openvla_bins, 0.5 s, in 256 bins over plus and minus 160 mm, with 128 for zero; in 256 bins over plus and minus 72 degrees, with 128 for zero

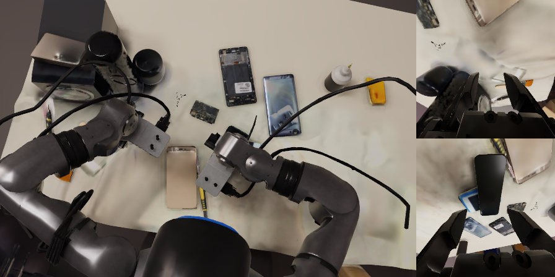R 49 28 895, 5 6 100, -84 -54 7, 69. L -163 -11 897, -5 17 98, -50 85 -17, 44. Camera 965, 0 -19 -98

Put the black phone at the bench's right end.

127 126 128 128 128 128 212 76 156 122 127 133 134 141
